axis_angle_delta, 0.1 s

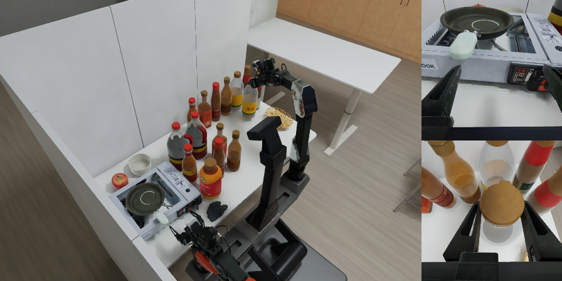R 423 -435 258, 80 -17 -57, -21 -98 0, 40. L 128 334 109, 99 -2 -12, -1 -100 7, 92. Camera -372 650 1154, 50 -49 -71, -70 -72 0

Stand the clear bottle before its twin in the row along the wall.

right position: 1.7 -1.9 -0.9; rotation: -0.09 -0.49 -0.87 3.4; gripper: 0.0
